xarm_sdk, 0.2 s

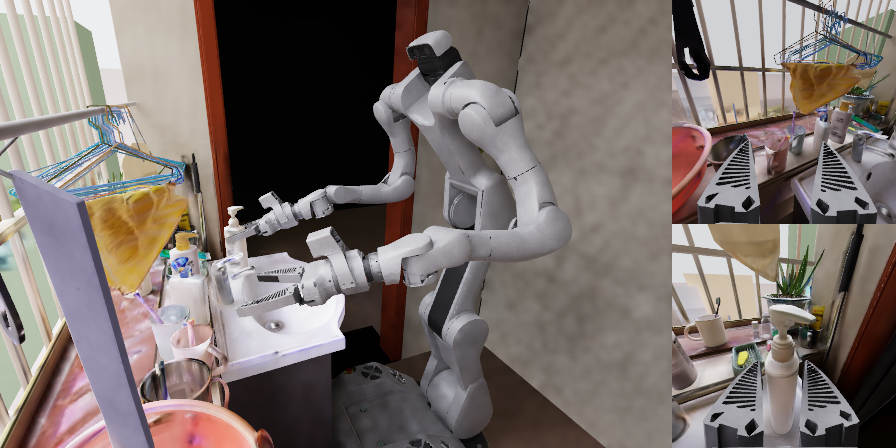R 570 -316 144, 86 -34 -37, -37 -93 -1, 75. L 575 268 238, 87 -41 -28, -43 -90 0, 119. Base. Camera 633 922 620, -32 -88 -34, -94 34 0
right.set_servo_cartesian([570.0, -315.6, 143.6, -179.0, -68.2, -22.8])
right.set_gripper_position(531)
left.set_servo_cartesian([574.7, 267.6, 237.8, 179.3, -73.8, -24.6])
left.set_gripper_position(845)
base.move(0.0, 0.0, 0.0)

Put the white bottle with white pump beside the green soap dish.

right.set_servo_cartesian([570.3, -316.6, 143.7, -179.0, -68.2, -22.8])
right.set_gripper_position(543)
left.set_servo_cartesian([574.5, 267.6, 238.1, 179.4, -73.8, -24.6])
left.set_gripper_position(844)
base.move(-0.1, 0.0, 0.0)
